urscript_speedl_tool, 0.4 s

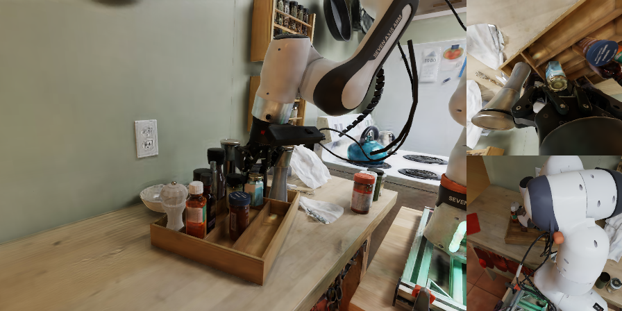R 60 203 590, -16 96 23, -86 -2 -50, 52. Camera 327, 1 24 97, 100 -3 0

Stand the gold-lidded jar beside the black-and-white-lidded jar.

speedl(in_tool([0.047, -0.058, -0.155, 0.16, -0.02, 0.42]), a=5)
rq_move(221)
